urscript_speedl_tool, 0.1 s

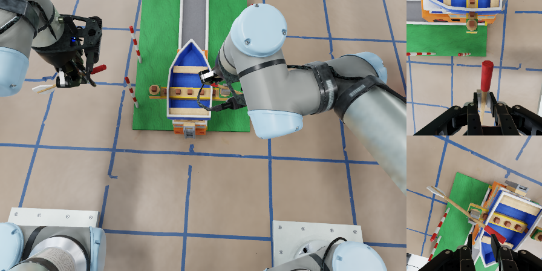R 56 631 421, -9 93 35, -94 3 -33, 33. L -273 599 402, 0 99 12, 0 12 -99, 23. Camera 900, 1 92 39, 100 -1 0

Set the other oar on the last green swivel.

speedl(in_tool([0.002, 0.000, -0.005, -0.04, -0.04, -0.17]), a=5) # right
rq_move(156) # right
speedl(in_tool([0.059, -0.001, 0.006, 0.05, 0.05, 0.05]), a=5) # left
rq_move(255) # left
